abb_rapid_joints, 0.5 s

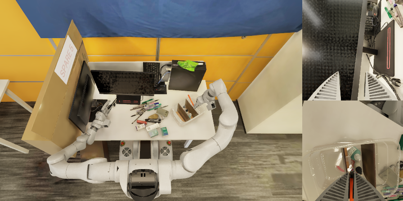R joints 22 -60 -120 -69 -115 63 -49, 533 -418 177, 8 24 -97, -38 90 20, 8. L joints 74 77 59 -96 15 -6 40, 592 287 148, 92 -39 -7, -14 -13 -98, 53. Camera -130 -25 1473, 49 -2 -87, -3 -100 1
T_ROB_R: MoveAbsJ [22.0,-60.4,-120.2,-68.9,-114.7,63.2,-49.5], vmax, fine, tool0;
T_ROB_R: g_MoveTo 7.5;
T_ROB_L: MoveAbsJ [73.6,77.1,58.9,-95.7,15.4,-5.9,39.5], vmax, fine, tool0;
T_ROB_L: g_MoveTo 53.2;

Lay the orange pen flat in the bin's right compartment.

T_ROB_R: MoveAbsJ [23.3,-57.8,-127.0,-58.4,-123.5,49.8,-63.3], vmax, fine, tool0;
T_ROB_R: g_MoveTo 4.2;
T_ROB_L: g_MoveTo 53.5;
